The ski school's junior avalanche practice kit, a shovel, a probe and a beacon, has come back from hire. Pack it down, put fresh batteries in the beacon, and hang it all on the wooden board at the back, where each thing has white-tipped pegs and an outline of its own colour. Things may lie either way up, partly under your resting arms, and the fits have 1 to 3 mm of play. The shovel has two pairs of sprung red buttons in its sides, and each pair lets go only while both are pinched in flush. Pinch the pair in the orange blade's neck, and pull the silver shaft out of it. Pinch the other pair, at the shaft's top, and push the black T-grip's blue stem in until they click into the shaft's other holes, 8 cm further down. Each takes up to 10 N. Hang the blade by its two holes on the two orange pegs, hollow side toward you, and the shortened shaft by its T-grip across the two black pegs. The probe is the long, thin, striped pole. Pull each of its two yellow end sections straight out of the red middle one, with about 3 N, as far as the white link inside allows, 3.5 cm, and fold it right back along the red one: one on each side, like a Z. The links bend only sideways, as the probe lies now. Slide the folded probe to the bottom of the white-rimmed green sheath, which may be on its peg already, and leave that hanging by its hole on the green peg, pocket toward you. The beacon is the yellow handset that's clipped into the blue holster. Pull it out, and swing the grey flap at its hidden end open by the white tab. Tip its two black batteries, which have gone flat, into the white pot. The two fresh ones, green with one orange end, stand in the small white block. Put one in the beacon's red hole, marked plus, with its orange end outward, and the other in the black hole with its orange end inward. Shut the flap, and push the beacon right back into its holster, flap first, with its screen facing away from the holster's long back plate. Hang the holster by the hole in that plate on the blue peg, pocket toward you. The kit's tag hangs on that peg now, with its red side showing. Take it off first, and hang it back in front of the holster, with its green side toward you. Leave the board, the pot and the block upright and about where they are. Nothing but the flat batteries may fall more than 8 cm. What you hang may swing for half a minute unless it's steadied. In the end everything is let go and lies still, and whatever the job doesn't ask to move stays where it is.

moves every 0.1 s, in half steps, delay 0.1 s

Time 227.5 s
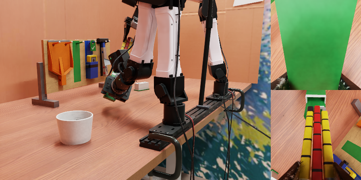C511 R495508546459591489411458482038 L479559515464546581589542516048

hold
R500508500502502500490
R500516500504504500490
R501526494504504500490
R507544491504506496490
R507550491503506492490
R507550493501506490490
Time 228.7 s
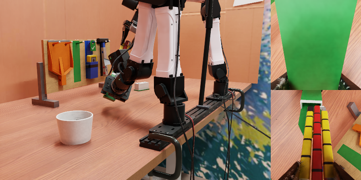C511 R493512542454588490414453480039 L478559515464545581589542516048

R510526505501506492490
R510526505501504492490
R510524505501504492490
R508520505503504494490
R504512504
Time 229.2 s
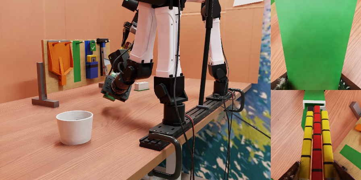C511 R494514543456589491413455482039 L478559515464545581589542516048

R502508502
hold
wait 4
R498502498
R496506496
R497510494
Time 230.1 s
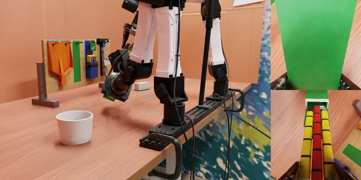C511 R494515543456589492412455482039 L478559515464545581589542516048

R497514494
R496512496
R500512496
R500516496
R502514496
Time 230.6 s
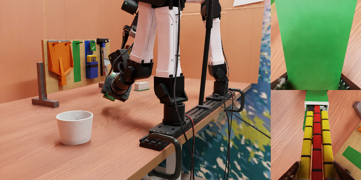C511 R493518541456590491412456482039 L478559515464545581589542516048

R504512496
R506512499
R506510499
R502512496
R501516494
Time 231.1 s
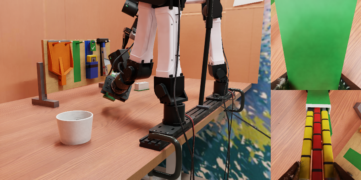C511 R493519540455589491413454482039 L478559515464545581589543516048

R501516494
R499518494
R499520492
R499518492
R497518494
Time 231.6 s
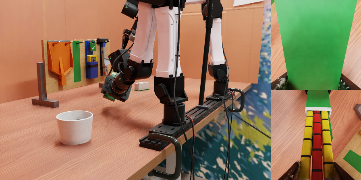C511 R493521539455589491413454482039 L478559515464545581589543516048

R497520494
R496520496
R498518498
R498514500
R498514500
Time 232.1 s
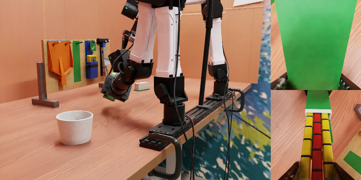C511 R493522538455589492413454482039 L478559515464545581589543516048

R498514500
R498514500
R498514500
R498514500
R498512500
R500510500
R500506500
R500504500
R502504500
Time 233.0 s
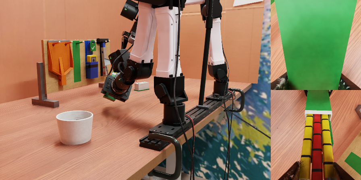C511 R492523538456589492413455482039 L479559515464546581589542516048

R502502502
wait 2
R496508496498502500490
R491516489
R484528480
R478534474
R481536472
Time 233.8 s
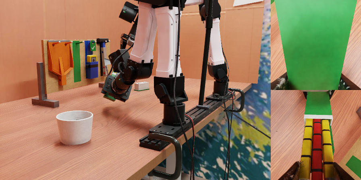C511 R490527535457590491412456482039 L479559515464546581589542516048

R481534472
R482534474
R482534474
R486530477498502502490
R486526479
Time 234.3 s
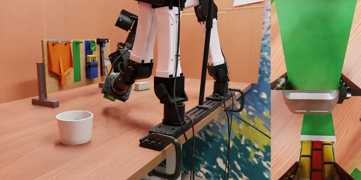C511 R487536529457590490412456481039 L479559515464546581589542516048

R491512487
R495504493
R496500496
R496500496
R496500496
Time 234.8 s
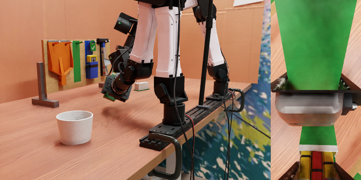C511 R486537528457590490412456482039 L478559515463546581589542516048

R496500496
L504500500
L506500503
L506500503
L506500503
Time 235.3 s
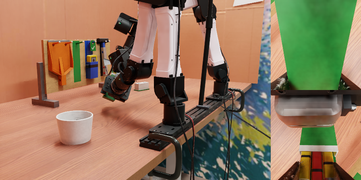C511 R486537528457590490412456483039 L478559515463546581589543517048

R500500498500500502516 L506500503
R500500500500500502516 L506500503
R502500500500498500511 L504500500
R502496504 L498504496
R502494504 L496504496
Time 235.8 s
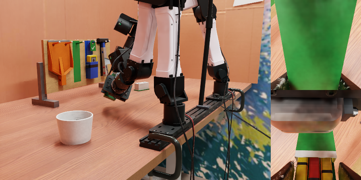C511 R486538527456589491412455482054 L479559515465545582589542515048

R502494504 L496504496
R504490504 L496504496
R506486505 L496504496
R515460508 L496504496
R525434511 L496504496
R523414508497500508500 L486504495500486496490
R516402506497500512500 L475502493505474492490
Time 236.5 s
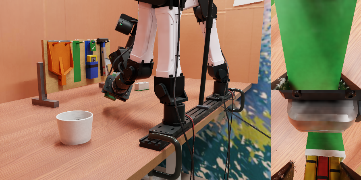C511 R491536528461592492410460482054 L479559516465545582589543514048

R503422506497500514500 L455492510519454488490
R491442505494500516500 L443484527534440485490
R475442530493504525500 L443488545542434482490
R460430554490510539500 L438482554548430483490
R451418586489518553500 L438476558552430487490
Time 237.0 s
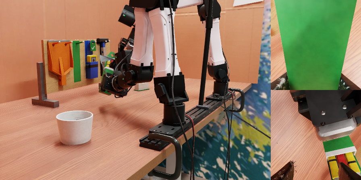C511 R488527532450586491415449486054 L471553525442528577581534548048

R456420602489520555500 L440474558551432489490
R462432599491520549500 L444478559551434489490
R469442589492518543500 L448478559551436489490
R485462555495510528500 L453480566547446491490
R497474530496506516500 L459482570541458492490
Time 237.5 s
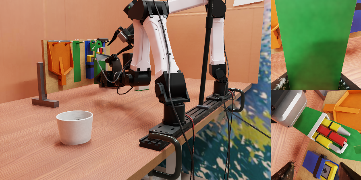C511 R477515552423563498437423500054 L463545543419507559559509580048

R503480508497502508500 L452494560526474497490
R504478502497500508500 L447510551510488497490
R506476503497500506500 L453524531
R506478503497500506500 L456524516
R506476505497500506500 L469522505
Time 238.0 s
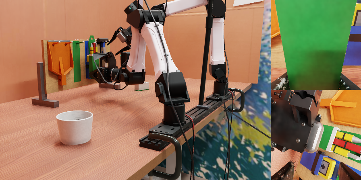C511 R477515553422563498437422500054 L455542554414501551551499586048

R506476505497500506500 L483522504
R504480502497500506500 L493524507
R502488500 L495524508
L493524505
L493524505
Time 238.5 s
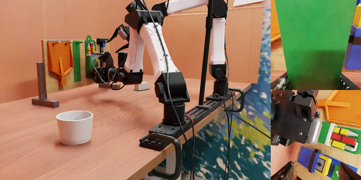C511 R478512553421561497439421501054 L453542554414501550550499586048

L496520504
L496510502
hold
hold
hold
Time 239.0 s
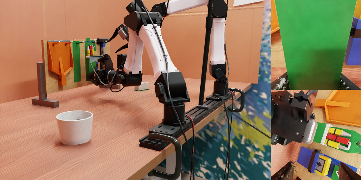C511 R478512553420560497440420501054 L453545554414502551551499586048

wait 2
L494500501
L489500505
L483500506
L481502504
L484502502
L488502501
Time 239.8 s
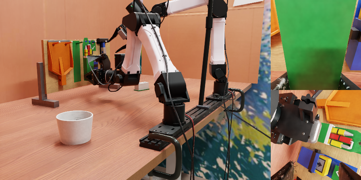C511 R478512553420560497440420501054 L449545555414502550550499586048

L496500502
hold
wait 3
L500502502
L498502504
L494502503
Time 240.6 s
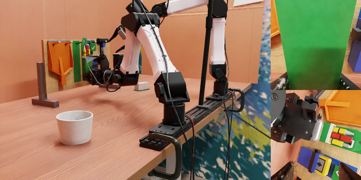C511 R478512553420560497440420501054 L448545555414502551551499586048

L492502503
L490502503
L490502503
L487504505
L487504505
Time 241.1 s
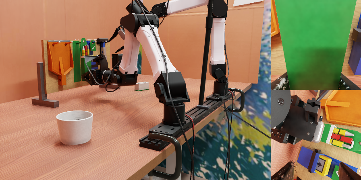C511 R478512553420560497440420501054 L447545556414502551551499586048

L485504507
L485504507
L487504505
L487504505
L485504507
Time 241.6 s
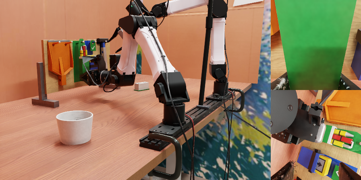C511 R478512553420560497440420501054 L444546558414502551551499586048

L487504507
L487504507
L485504507
L487504507
L485504505
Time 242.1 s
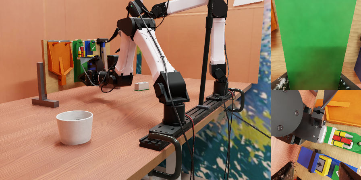C511 R478512553420560497440420501054 L441547559414503551551499586048

L485504507
L487504505
L490506503
L494508503
L496508502
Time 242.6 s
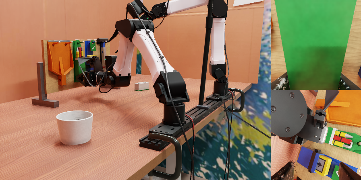C511 R478512553420560497440420501054 L439547561414502551551499586048

L498506500
hold
hold
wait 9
L498502498498498500520
L498502498498498500520
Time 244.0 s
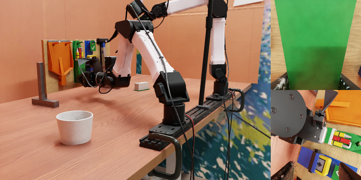C511 R478512553420560497440420501054 L439548561414502551551499586054

L500502500498498500513
hold
hold
hold
L502500500
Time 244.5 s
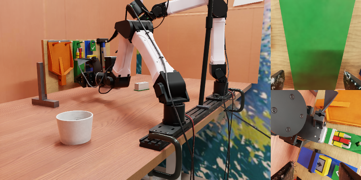C511 R478512553420560497440420501054 L439548561414502551551499586066

L504500498
L517502490500498500500
L530502481500496500500
L556504463
L577504451
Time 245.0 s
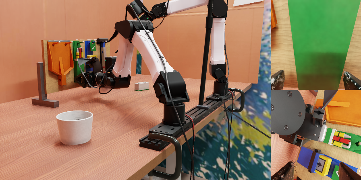C511 R478512553420560497440420501054 L441550558413503549549499587066

L578486460500502500500
L567462470504504502500
L540452482508502503500
L521460486506500503500
L513466489506500503500
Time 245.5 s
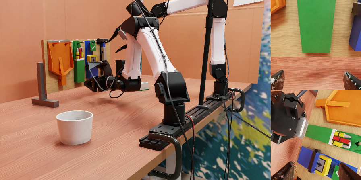C511 R478512553420560497440420501054 L451552553414505550550501586066

L511468491
L511468491506502503500
L513468493506502503500
L510472497
L508482499
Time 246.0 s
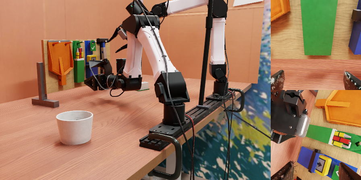C511 R478512553420560497440420501054 L452549552414503550550500586066

L504496498
hold
hold
hold
hold
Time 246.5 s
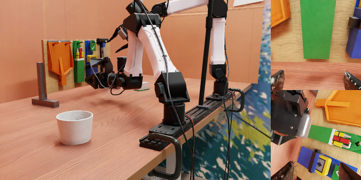C511 R478512553420560497440420501054 L453548552414503551551500586066

hold
hold
hold
hold
hold
